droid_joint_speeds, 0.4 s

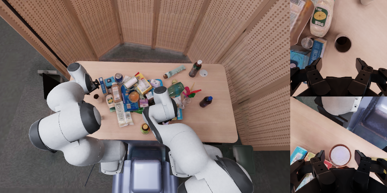R joints -5 -29 41 -163 19 115 119, 203 -121 154, -33 -21 -92, -53 85 0, 62. L joints 5 0 18 -144 0 144 117, 427 422 142, 0 0 -100, -64 77 0, 70. Camera 3 18 1154, 36 1 -93, 3 -100 0

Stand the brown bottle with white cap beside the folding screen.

[-0.01, 0.02, 0.00, -0.01, 0.01, 0.02, 0.00, 0.96, 0.00, 0.05, -0.01, -0.26, -0.01, 0.31, 0.87, 0.18]
